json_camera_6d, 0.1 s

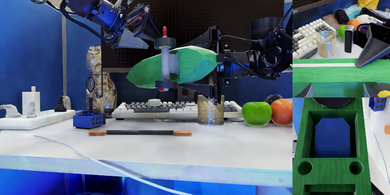R 77 -68 493, -98 1 19, 0 100 -6, 76. L 11 -124 498, 80 34 50, 55 -6 -84, 56. Camera 111, 0 -100 -4
{"right": {"position": [0.077, -0.068, 0.493], "rotation": [0.193, 0.059, 0.979, 0.001, 0.998, -0.061], "gripper": 0.076}, "left": {"position": [0.011, -0.124, 0.498], "rotation": [0.255, -0.939, 0.231, 0.546, -0.057, -0.836], "gripper": 0.056}}

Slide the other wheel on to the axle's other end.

{"right": {"position": [0.077, -0.086, 0.491], "rotation": [0.185, -0.019, 0.983, 0.000, 1.000, 0.019], "gripper": 0.035}, "left": {"position": [0.011, -0.124, 0.498], "rotation": [0.255, -0.939, 0.232, 0.547, -0.058, -0.835], "gripper": 0.056}}
